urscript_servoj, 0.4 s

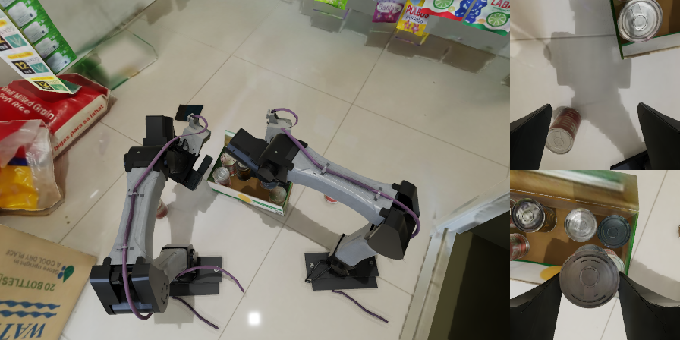R joints 55 84 81 -69 36 63, 228 -30 199, 63 -14 -77, -23 -97 -1, 53. L joints 0 64 61 -59 13 33, 241 211 173, 47 -22 -85, -57 -82 -10, 83. Camera -158 19 900, 48 0 -88, -3 -100 -2
servoj([0.9674, 1.4655, 1.4079, -1.2082, 0.6337, 1.1012]) # right
rq_move(100) # right
servoj([-0.0060, 1.1104, 1.0692, -1.0257, 0.2191, 0.5707]) # left
rq_move(12) # left

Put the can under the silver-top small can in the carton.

servoj([1.0195, 1.6767, 1.6228, -1.2928, 0.7103, 1.3509]) # right
rq_move(141) # right
servoj([0.2314, 1.1062, 1.0494, -1.1159, 0.1957, 0.7257]) # left
rq_move(13) # left
